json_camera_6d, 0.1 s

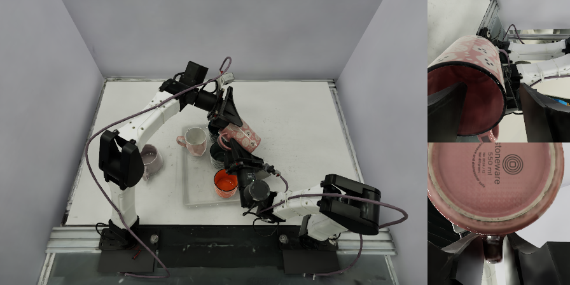R 58 5 823, -11 -90 42, -51 41 75, 16. L 70 -59 824, 92 34 20, 28 -19 -94, 60. Camera 962, -1 -51 -86
{"right": {"position": [0.058, 0.005, 0.823], "rotation": [0.852, 0.134, 0.506, -0.512, 0.411, 0.754], "gripper": 0.016}, "left": {"position": [0.070, -0.059, 0.824], "rotation": [0.284, -0.921, 0.265, 0.276, -0.185, -0.943], "gripper": 0.060}}

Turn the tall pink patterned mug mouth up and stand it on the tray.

{"right": {"position": [0.058, 0.005, 0.823], "rotation": [0.852, 0.135, 0.505, -0.512, 0.412, 0.754], "gripper": 0.000}, "left": {"position": [0.078, -0.060, 0.821], "rotation": [0.267, -0.936, 0.231, 0.274, -0.156, -0.949], "gripper": 0.061}}
